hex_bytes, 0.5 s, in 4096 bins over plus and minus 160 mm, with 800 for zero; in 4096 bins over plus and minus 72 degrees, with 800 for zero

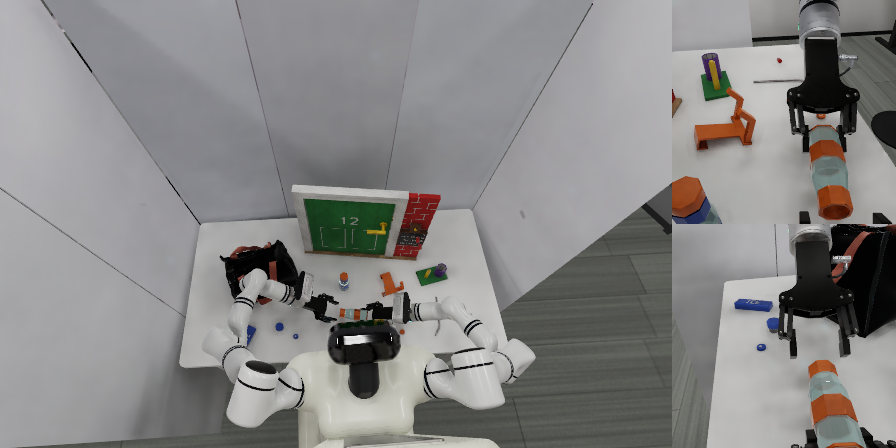R 76 1290 349, -82 57 10, 12 0 99, 36. L -37 1271 362, 76 65 -9, -12 0 -99, 53. Camera 1371, -2 87 49, 100 2 0

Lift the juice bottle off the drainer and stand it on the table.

7FF8027FC800800800FFF85F8019048017F17F61FE
